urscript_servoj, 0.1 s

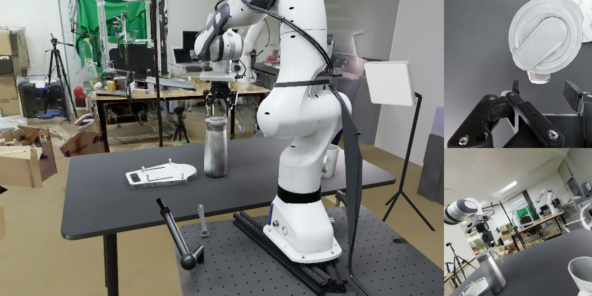R joints 10 10 -2 -116 2 125 34, 571 85 241, -3 0 -100, 45 89 -1, 62. Camera -774 403 587, 91 -22 -34, -23 -97 2
servoj([0.1798, 0.1826, -0.0365, -2.0266, 0.0267, 2.1857, 0.5902])
rq_move(75)

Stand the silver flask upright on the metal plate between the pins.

servoj([0.1811, 0.2068, -0.0353, -2.0709, 0.0263, 2.2818, 0.5851])
